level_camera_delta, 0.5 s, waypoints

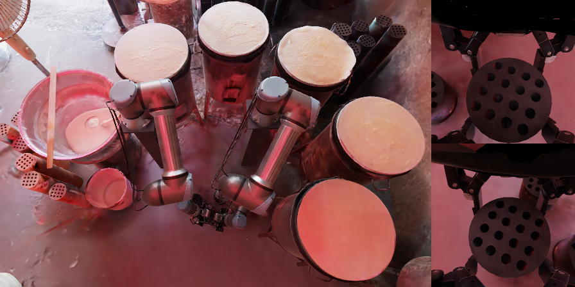R 12 1705 134, -40 91 11, 26 0 96, 81. L -56 1704 153, 41 91 -12, -27 -1 -96, 83. Camera 1834, 0 93 37, 100 0 0

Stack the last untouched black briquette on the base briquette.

R500502501500500500507 L500502502500500499504
